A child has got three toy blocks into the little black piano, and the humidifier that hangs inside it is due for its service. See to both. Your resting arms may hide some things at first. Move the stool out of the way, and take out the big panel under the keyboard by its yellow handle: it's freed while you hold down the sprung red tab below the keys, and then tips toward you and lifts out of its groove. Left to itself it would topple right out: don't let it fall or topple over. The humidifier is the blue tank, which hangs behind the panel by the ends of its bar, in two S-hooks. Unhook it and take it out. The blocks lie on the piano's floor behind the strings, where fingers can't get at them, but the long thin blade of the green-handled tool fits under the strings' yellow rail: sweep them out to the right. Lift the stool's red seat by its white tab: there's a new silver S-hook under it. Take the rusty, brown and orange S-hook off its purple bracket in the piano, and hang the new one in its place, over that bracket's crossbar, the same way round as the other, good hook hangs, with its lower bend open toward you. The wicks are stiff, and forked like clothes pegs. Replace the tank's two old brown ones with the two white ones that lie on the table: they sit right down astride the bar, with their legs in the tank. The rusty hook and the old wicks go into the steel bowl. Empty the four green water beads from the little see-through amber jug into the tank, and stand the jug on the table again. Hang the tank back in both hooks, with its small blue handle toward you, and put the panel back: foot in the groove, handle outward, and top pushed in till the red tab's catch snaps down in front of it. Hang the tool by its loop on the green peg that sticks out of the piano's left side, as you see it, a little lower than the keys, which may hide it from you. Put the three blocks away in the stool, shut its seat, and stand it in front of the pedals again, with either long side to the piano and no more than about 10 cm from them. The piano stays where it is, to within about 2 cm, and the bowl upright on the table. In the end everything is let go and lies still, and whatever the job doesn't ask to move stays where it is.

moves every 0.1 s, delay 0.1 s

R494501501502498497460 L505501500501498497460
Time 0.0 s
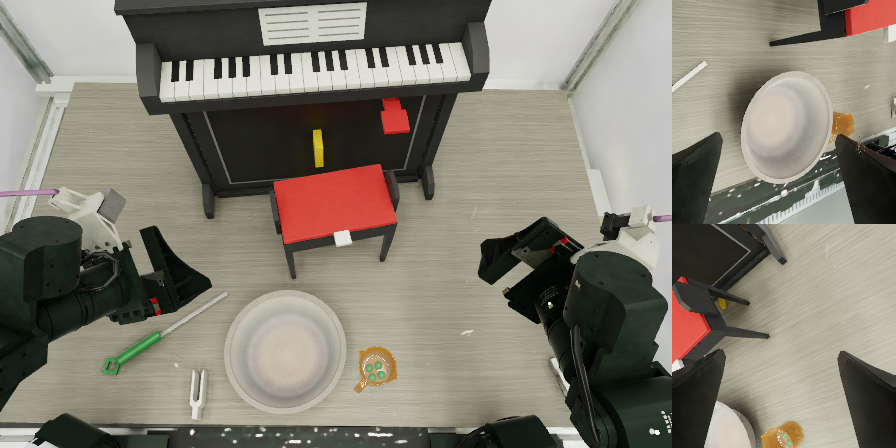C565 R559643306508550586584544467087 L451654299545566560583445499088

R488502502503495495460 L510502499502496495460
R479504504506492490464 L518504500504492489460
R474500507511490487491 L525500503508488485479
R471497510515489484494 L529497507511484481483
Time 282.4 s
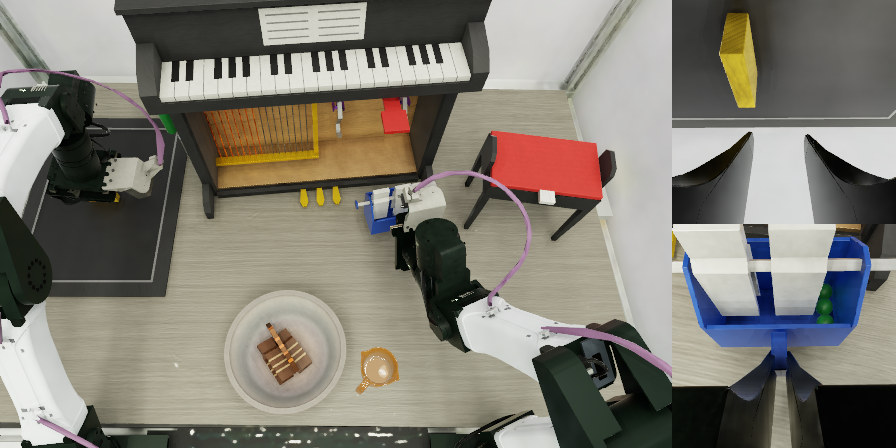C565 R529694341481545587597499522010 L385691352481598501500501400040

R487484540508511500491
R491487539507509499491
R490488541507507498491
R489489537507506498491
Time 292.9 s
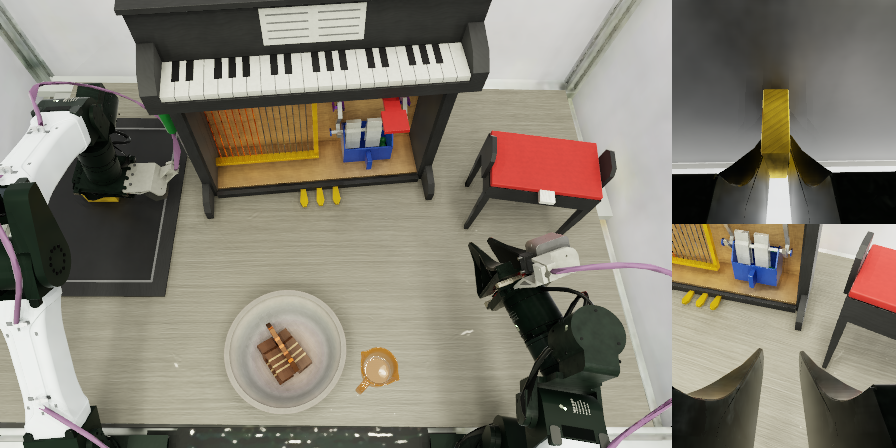C565 R553658317466506594594495535030 L387704358481598501500501400014

R492511496495495501500
R494507497496496501500
R496504498498498500500
R497502499 L500490498
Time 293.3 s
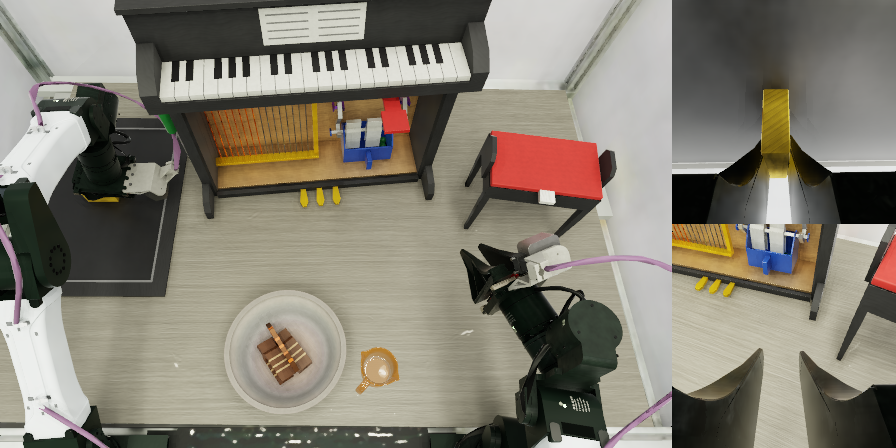C565 R551661316461510592592498539030 L387704358481598501500501400014

R499500499 L500481497
L500480497
L500475494
L499470492
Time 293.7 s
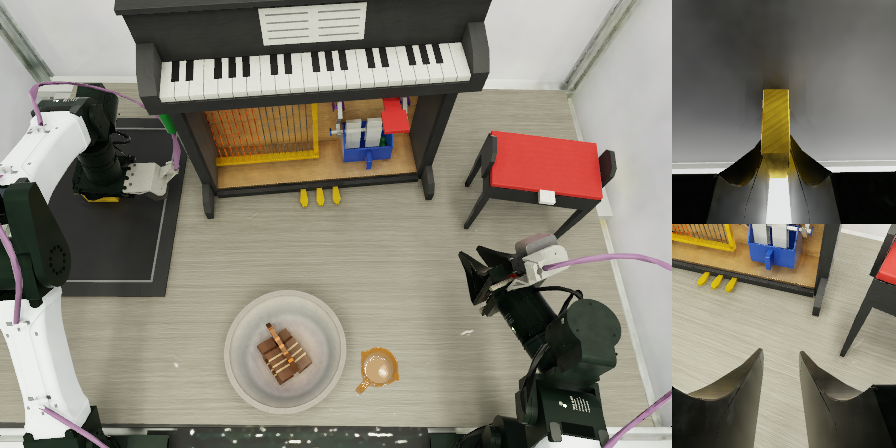C565 R550662315461511591592498540030 L387704358481598501500501400014

L499466490
L499463489
L500462488
L499461489
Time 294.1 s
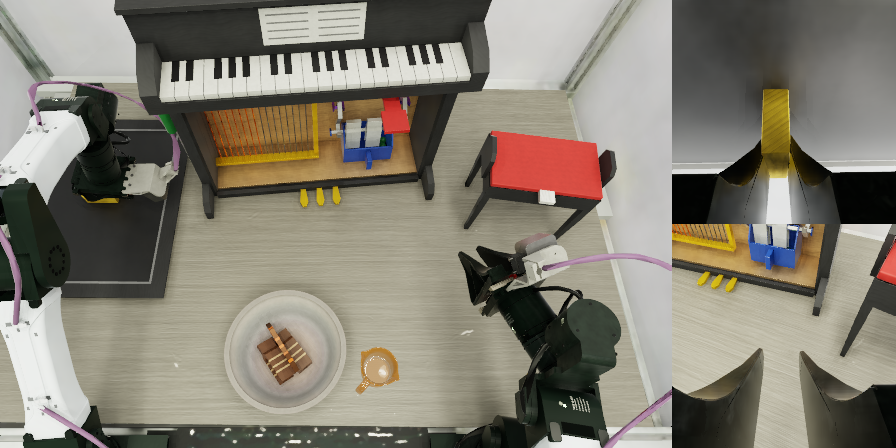C565 R550662315460511591592498540030 L387703357482598499499499400014

L498460491
L498460493503500501490
L497460495504500502490
L497462497505500502490
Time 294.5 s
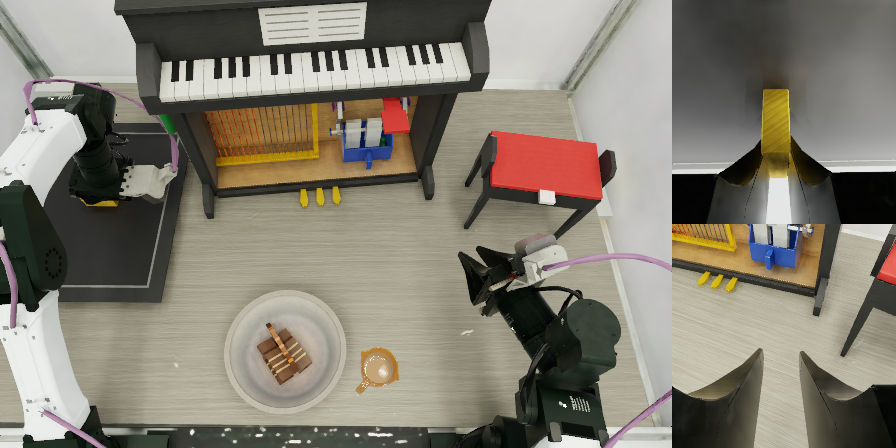C565 R550662315460511591592498540030 L388701354484599497499496400014

L496464499505500503490
L496465500506500503490
L496466501506499503490
L495467501506499503490
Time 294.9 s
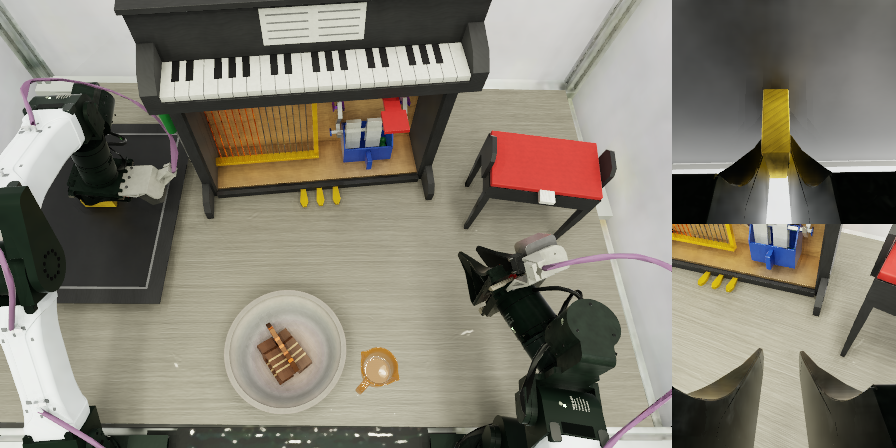C565 R550662315460511591592498540030 L388701353484599496498496400014

L495466503506499503490
L495468503506500503490
L495474503505500503490
L495483504504499503490
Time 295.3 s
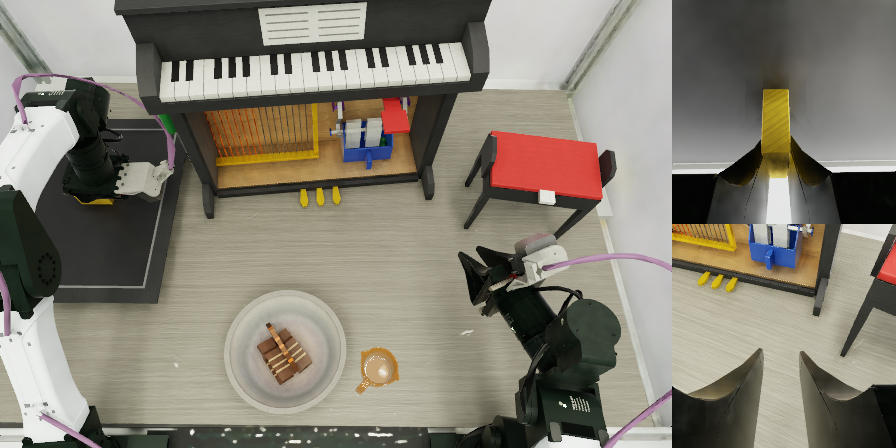C565 R550662315460511591592498540030 L388695353484599499498498400014

L496493504
L496500504
L498503503
L499504502
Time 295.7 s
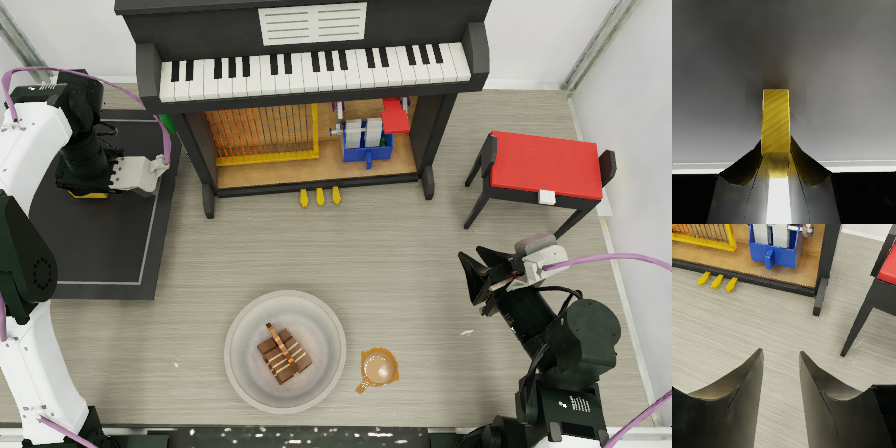C565 R550662315460511591592498540030 L388691353482598501498501400014

L499505502
L500505501
L500505501
L500505501
L500506501
L500506501
L500506501
L500505501
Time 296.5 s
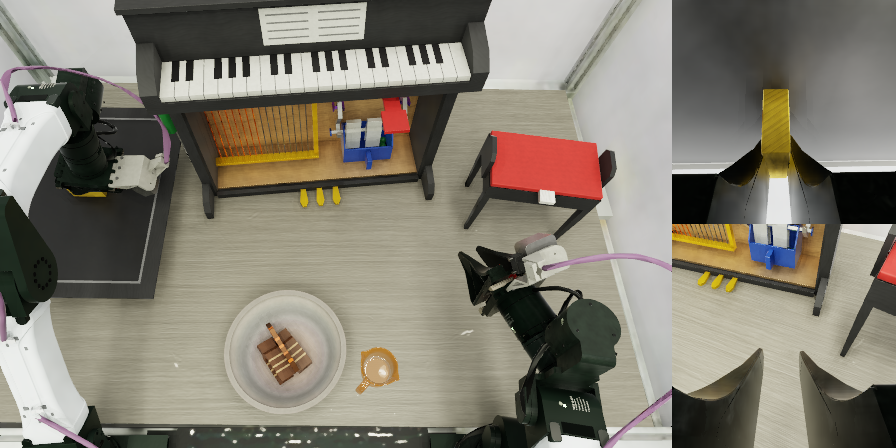C565 R550662315460511591592498540030 L387691354481598502499501400014

L500503501
hold
hold
hold
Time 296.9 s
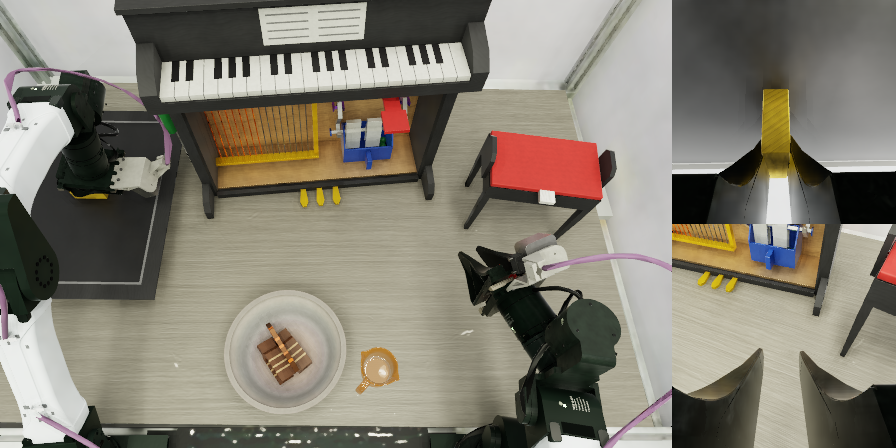C565 R550662315460511591592498540030 L387692353482598501499500400014

L505494488499498496490
L509489476499496492490
L513479470502493487490
L516468464504491482490
L518453466509489479490
L519445468512487477490
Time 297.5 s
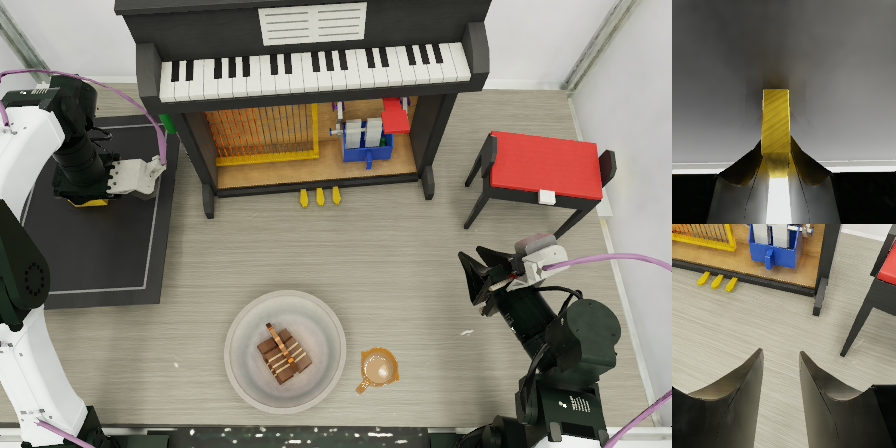C565 R550662315460511591592498540030 L389689348490599501505502400014

L522447466512487476490
L525451465511487474490
L526456468512487474490
L527457472513487473490
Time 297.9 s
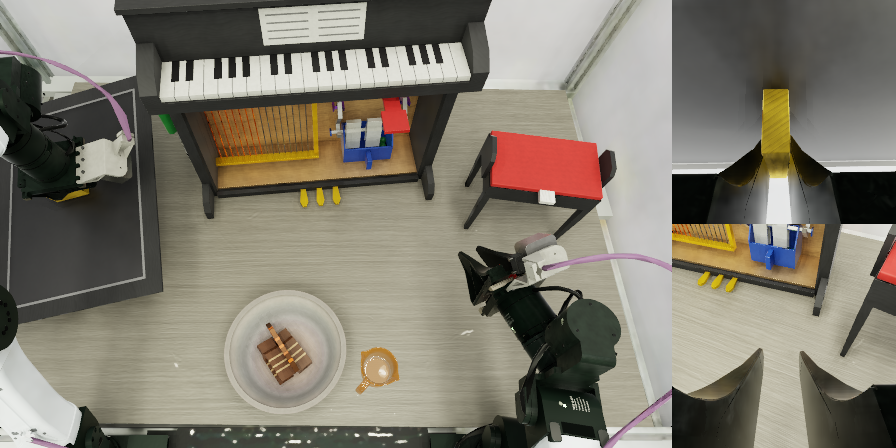C565 R550662315460511591592498540030 L390672342504599515520514403014

L528458478515487473490
L529457484517488474490
L533459485517487473490
L536460487517487472490
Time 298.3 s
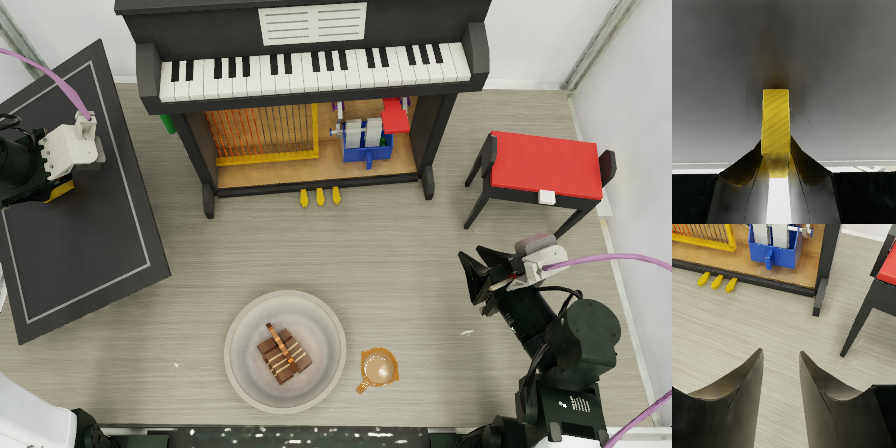C565 R550662315460511591592498540030 L393660336517594530537522410014

L538461489518487472490
L540462492519486472490
L542463494520486472490
L544464497520486472490
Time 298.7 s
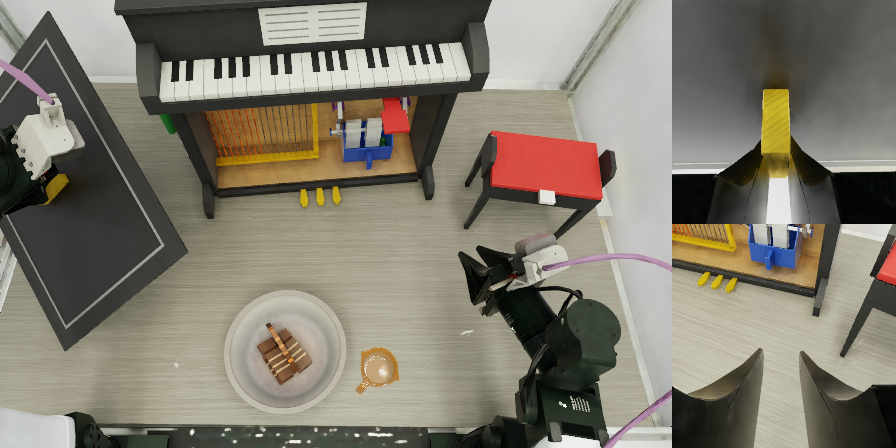C565 R550662315460511591592498540030 L399650330527585545556525421014

L543466500521484474490
L541468504521483476490
L544470506522483477490
L545469508523484477490
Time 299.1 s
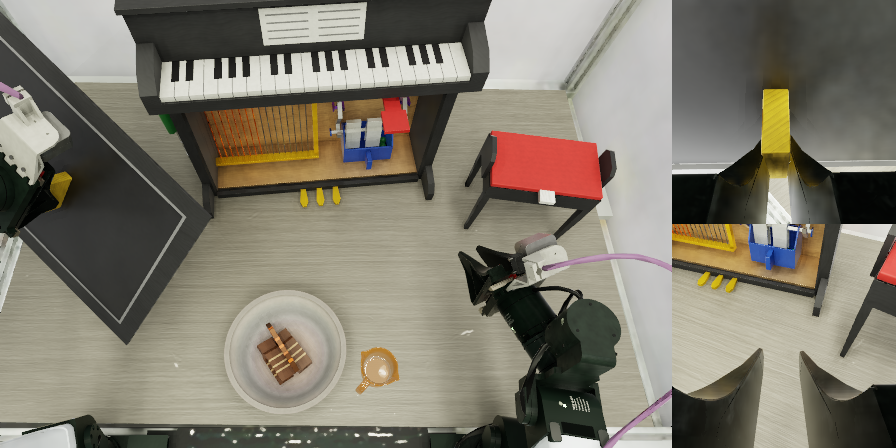C565 R550662315460511591592498540030 L407643325529573562575523438014

L544470510524483478490
L542470512525482479490
L541470514526481480490
L541469516528481480490
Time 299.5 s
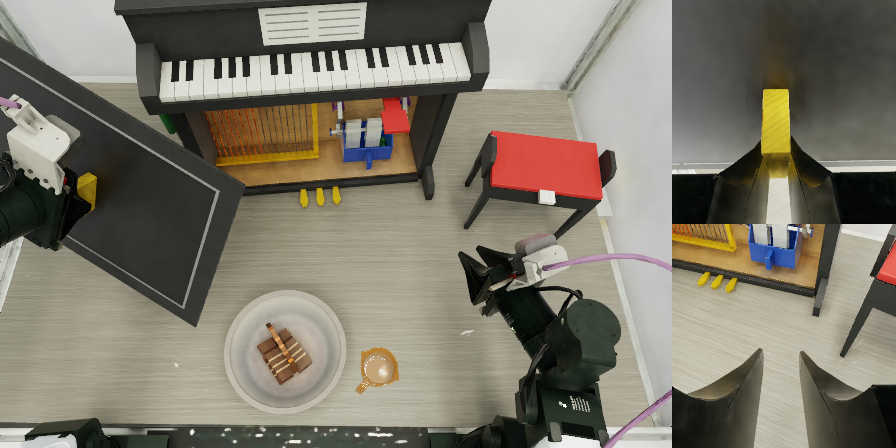C565 R550662315460511591592498540030 L420640323528560575587517454014

L542468517529480480490
L542466517531480479490
L529465518527484482490
L528465517527484482490
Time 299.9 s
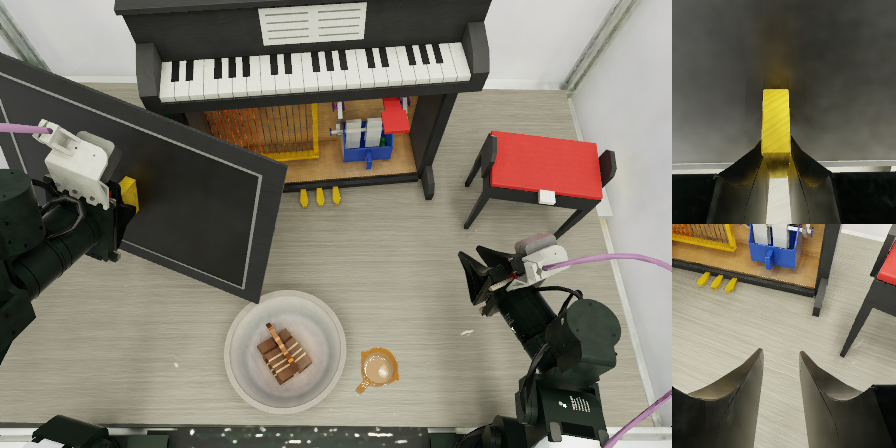C565 R550662315460511591592498540030 L435640322524546586594512467014

L529464517527484481490
L532467514527484482490
L541471510527488483490
L538473511526486484490
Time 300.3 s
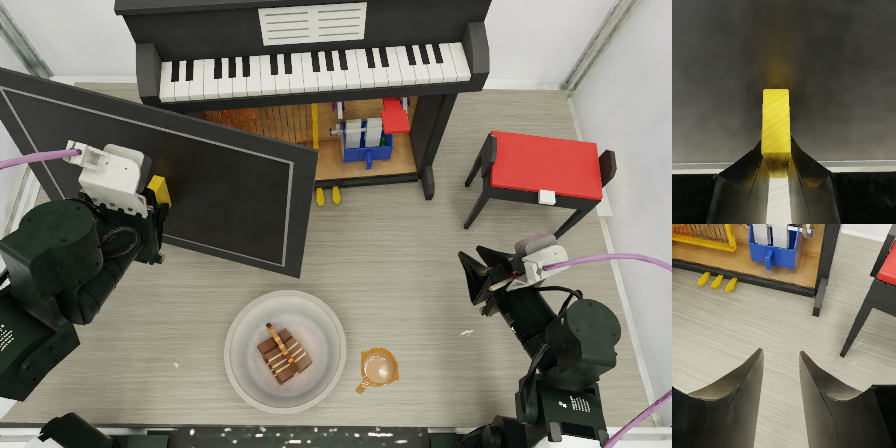C565 R550662315460511591592498540030 L446639322519532593597508478014

L539478512526485485490
L530480511522487486490
L529483509520487485490
L529483507520487485490
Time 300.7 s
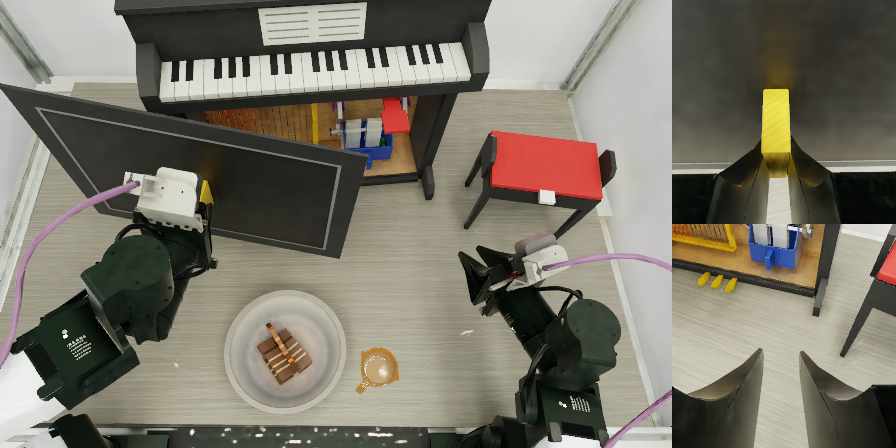C565 R550662315460511591592498540030 L459641323513519597599508485014

L534487506520486485490
L531491503517490486490
L529495502516490488490
L527495502516489488490
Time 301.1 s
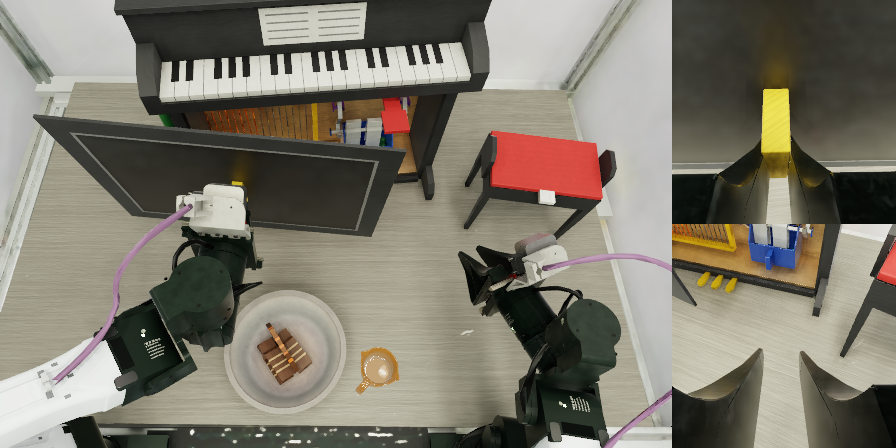C565 R550662315460511591592498540030 L470643324505507600600505495014

L526494502515488489490
L531500500514491491490
L532498500513492491490
L534493501514492489490
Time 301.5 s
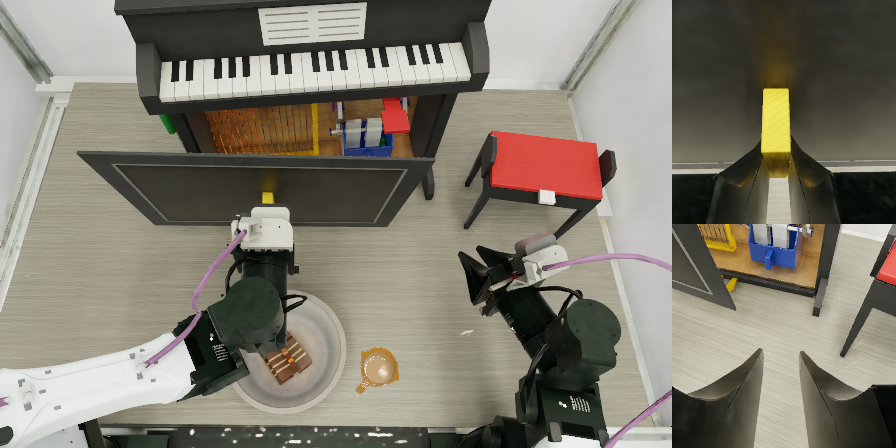C565 R550662315460511591592498540030 L479651325495500600600507505014

L536493504513496489490
L536496505512499490490
L535499506511502492490
L528495504510503492490
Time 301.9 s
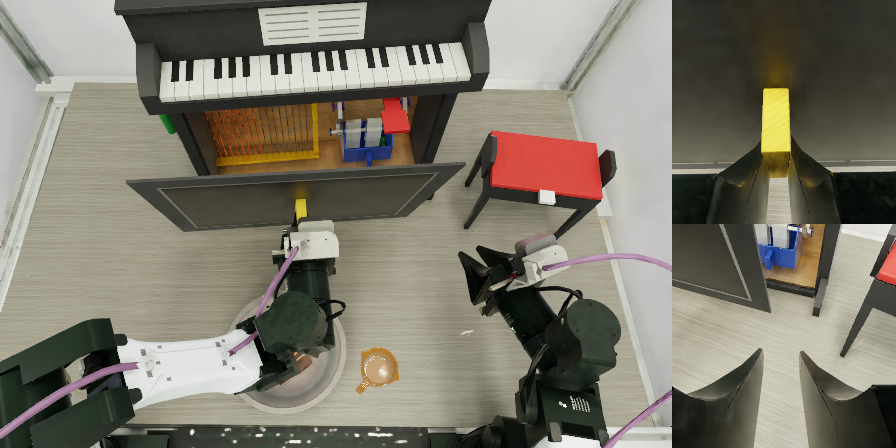C565 R550662315460511591592498540030 L490657327488493599599506513014

L525499506508505492490
L519500508507505492490
L517500511507505492490
L517502510506506492490
